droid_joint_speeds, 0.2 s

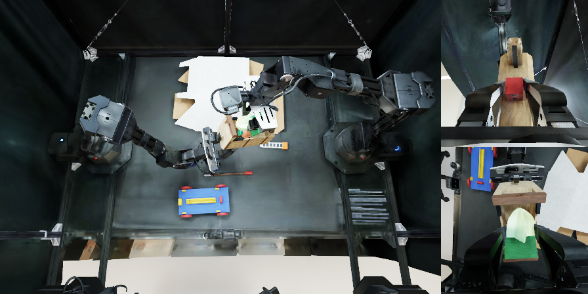R joints -3 2 -19 8 89 -13, -18 -48 314, -12 30 -95, 97 23 -5, 39. L joints -14 25 41 153 84 10, -31 -26 180, 21 -94 29, 98 21 0, 22. Camera -315 26 1022, 30 0 -95, 0 -100 0

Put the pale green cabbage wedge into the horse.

[0.02, 0.01, 0.17, -0.01, -0.18, -0.01, 0.64, 0.00, 0.00, 0.00, 0.00, 0.00, 0.00, 1.00]
